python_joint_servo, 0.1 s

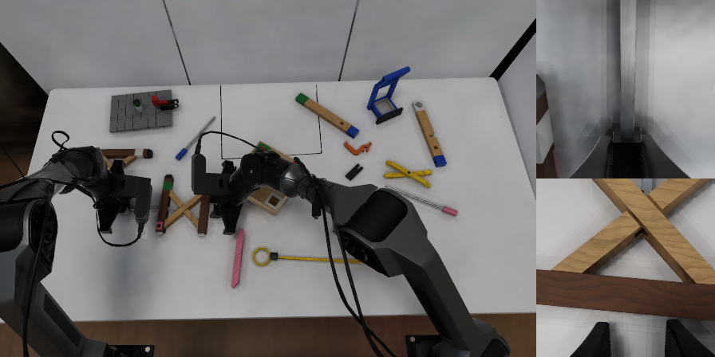R joints 45 138 -102 32 39 -70, 328 133 20, -2 51 -86, 100 3 0, 29. L joints 6 113 -62 0 41 99, 339 342 14, 0 0 -100, -100 5 0, 14. Camera 1 4 861, 43 1 -90, -3 -100 -2
right.servo_j([0.781, 2.414, -1.785, 0.562, 0.688, -1.214])
right.gripper.move(0.029)
left.servo_j([0.111, 1.981, -1.090, 0.008, 0.713, 1.725])
left.gripper.move(0.014)

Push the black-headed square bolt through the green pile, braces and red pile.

right.gripper.move(0.030)
left.servo_j([0.067, 1.966, -1.057, 0.010, 0.676, 1.679])
left.gripper.move(0.000)
